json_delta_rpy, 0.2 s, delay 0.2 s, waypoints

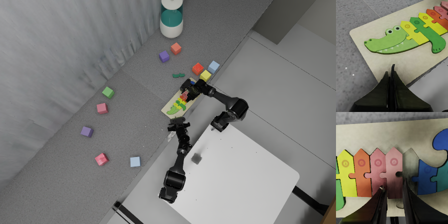R 259 -305 23, 20 0 -98, -6 -100 -1, 20. L 237 -109 17, 63 -45 -63, -61 -79 -5, 0. Camera 80 183 1365, 17 -22 -96, -79 -61 0

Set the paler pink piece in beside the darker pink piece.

{"right": {"position": {"x": -0.1, "y": 0.6, "z": 0.6}, "rotation": {"roll": 0.0, "pitch": 0.1, "yaw": 0.9}, "grip": 0.29}, "left": {"position": {"x": 0.0, "y": 0.0, "z": -2.0}, "rotation": {"roll": 0.6, "pitch": 0.1, "yaw": 0.7}}}
